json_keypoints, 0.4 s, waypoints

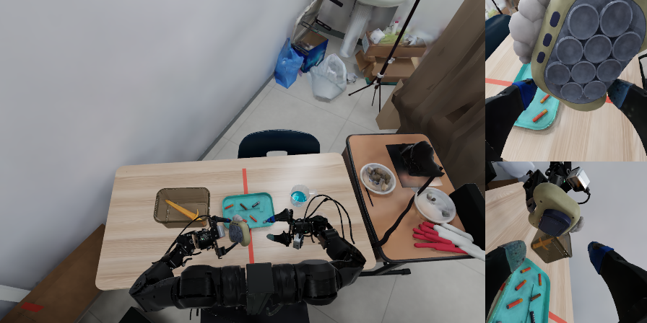R 228 -69 211, -4 100 5, 51 -2 86, 70. L 234 66 173, 30 -89 -35, -95 -26 -18, 81. Camera -109 45 1244, 53 -2 -85, -4 -100 0
{"right": {"points": [232.4, -189.2, 205.6, 204.9, -68.4, 172.5, 251.0, -70.4, 250.0]}, "left": {"points": [198.0, 171.9, 214.7, 186.6, 52.7, 163.9, 282.3, 78.4, 181.8]}}

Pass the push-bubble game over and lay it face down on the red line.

{"right": {"points": [232.7, -189.8, 206.0, 204.9, -69.3, 172.3, 250.6, -70.6, 249.4]}, "left": {"points": [212.2, 162.8, 205.2, 212.0, 44.1, 170.6, 268.8, 54.1, 188.1]}}
